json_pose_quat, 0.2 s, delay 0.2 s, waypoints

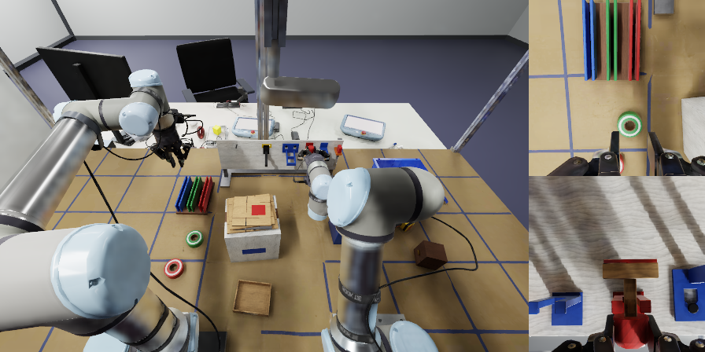R 724 -217 253, 97 -3 -26, 3 100 0, 31. L 528 309 350, 0 0 -100, 0 -100 0, 26. Camera -70 -12 926, 68 1 -73, 0 -100 0
{"right": {"position": [0.724, -0.217, 0.253], "rotation": [0.609, 0.010, 0.793, -0.008], "gripper": 0.031}, "left": {"position": [0.528, 0.309, 0.350], "rotation": [0.001, 1.000, 0.000, 0.002], "gripper": 0.026}}

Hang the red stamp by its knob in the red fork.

{"right": {"position": [0.726, -0.216, 0.249], "rotation": [0.610, 0.011, 0.792, -0.008], "gripper": 0.046}, "left": {"rotation": [-0.001, 1.000, 0.000, 0.001]}}
